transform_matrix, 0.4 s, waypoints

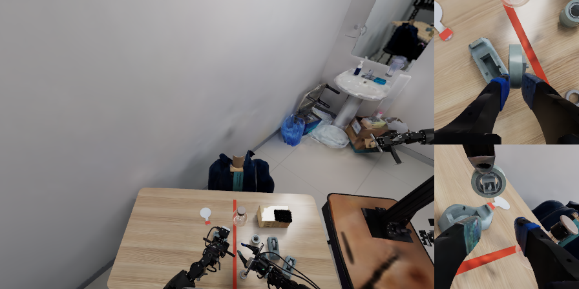R 275 -23 163, 61 79 -8, 70 -49 53, 32. L 294 62 176, 55 -25 -80, -42 -91 -1, 12. Camera -69 66 1278, 68 4 -73, 6 -100 -1
right matrix: -0.377 0.697 0.610 0.275 0.377 -0.486 0.788 -0.023 0.846 0.527 -0.079 0.163; gripper: 0.032
left matrix: 0.724 -0.421 0.546 0.294 -0.343 -0.907 -0.245 0.062 0.599 -0.010 -0.801 0.176; gripper: 0.012

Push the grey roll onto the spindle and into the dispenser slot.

right matrix: 0.054 0.674 0.736 0.305 0.450 -0.675 0.585 -0.064 0.891 0.300 -0.340 0.156; gripper: 0.033
left matrix: 0.852 -0.101 0.514 0.307 -0.087 -0.995 -0.053 0.079 0.517 0.000 -0.856 0.132; gripper: 0.000
